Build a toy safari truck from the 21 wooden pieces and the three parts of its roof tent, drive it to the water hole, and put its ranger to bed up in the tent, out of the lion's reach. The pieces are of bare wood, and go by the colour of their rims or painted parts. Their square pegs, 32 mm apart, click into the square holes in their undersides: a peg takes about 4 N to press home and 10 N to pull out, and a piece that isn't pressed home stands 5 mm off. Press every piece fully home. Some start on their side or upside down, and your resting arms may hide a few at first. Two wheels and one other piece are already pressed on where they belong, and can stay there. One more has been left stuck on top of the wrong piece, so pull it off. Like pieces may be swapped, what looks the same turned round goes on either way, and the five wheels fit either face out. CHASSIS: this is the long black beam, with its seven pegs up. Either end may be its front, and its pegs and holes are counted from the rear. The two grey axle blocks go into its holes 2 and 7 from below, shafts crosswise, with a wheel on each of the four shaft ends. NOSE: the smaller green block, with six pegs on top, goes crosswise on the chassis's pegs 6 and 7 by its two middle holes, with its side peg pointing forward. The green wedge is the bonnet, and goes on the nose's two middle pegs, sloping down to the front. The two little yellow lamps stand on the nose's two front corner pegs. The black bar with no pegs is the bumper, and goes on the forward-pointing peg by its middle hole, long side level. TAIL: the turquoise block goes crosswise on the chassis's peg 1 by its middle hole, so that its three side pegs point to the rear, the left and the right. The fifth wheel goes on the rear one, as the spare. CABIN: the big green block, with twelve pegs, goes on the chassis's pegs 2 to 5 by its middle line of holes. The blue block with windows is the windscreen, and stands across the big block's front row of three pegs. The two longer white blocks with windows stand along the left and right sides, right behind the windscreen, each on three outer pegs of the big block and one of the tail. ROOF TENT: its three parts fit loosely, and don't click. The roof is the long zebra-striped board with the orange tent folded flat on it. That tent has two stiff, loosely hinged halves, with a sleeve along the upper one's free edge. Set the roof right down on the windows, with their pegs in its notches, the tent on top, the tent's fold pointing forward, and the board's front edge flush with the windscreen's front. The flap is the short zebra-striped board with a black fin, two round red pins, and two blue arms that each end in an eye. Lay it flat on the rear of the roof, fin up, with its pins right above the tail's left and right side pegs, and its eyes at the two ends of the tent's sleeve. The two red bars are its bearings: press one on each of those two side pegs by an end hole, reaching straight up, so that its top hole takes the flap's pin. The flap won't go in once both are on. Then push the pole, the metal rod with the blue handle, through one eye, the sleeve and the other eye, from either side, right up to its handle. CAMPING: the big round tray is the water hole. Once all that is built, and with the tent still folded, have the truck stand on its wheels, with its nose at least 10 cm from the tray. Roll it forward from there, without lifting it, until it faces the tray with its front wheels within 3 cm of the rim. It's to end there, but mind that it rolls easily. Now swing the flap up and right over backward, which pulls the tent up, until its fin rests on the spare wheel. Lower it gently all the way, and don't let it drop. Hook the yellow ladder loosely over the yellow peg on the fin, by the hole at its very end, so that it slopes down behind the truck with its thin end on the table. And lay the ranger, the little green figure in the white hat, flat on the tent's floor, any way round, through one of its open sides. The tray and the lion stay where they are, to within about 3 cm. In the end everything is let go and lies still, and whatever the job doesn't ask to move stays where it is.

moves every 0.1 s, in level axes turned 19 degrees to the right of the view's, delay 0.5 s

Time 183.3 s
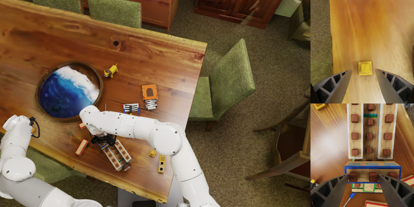C546 R501695437501600501444501417045e577603436 L374719420452587512525500597038e461614367

hold
R501502501499500501490
R501504501499500503490
R501503499
R501502496
R500501497
hold
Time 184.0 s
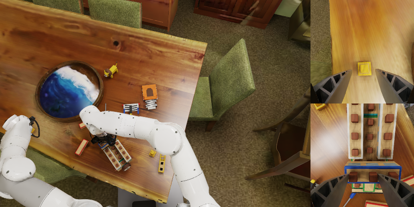C546 R501695438500600501444501417045e578603437 L374719420452587512525500597038e461613367

hold
hold
hold
hold
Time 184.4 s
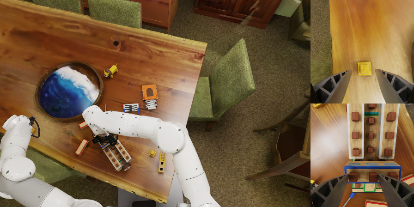C546 R502696438498600500444499417045e579603438 L374719420452587512525500597038e461613367

hold
hold
R501500499499500499490
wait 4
R500501500
R500502500
R501502500
